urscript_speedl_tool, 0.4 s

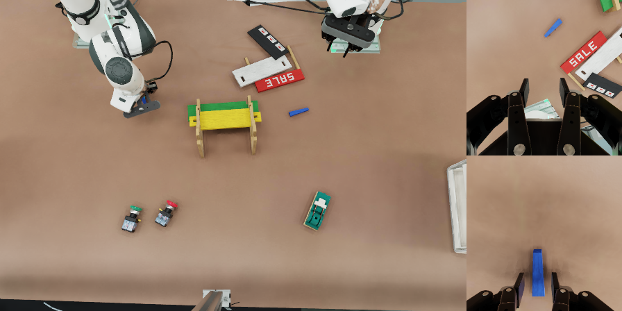R -346 1019 601, -12 94 33, -94 1 -35, 37. L 299 740 587, 0 100 0, -89 0 45, 46. Camera 1033, 0 94 34, 100 0 0

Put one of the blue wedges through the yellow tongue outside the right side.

speedl(in_tool([-0.002, 0.000, -0.005, -0.01, 0.00, 0.00]), a=5) # right
rq_move(255) # right
speedl(in_tool([0.000, 0.000, 0.000, 0.00, 0.00, 0.00]), a=5) # left
rq_move(123) # left
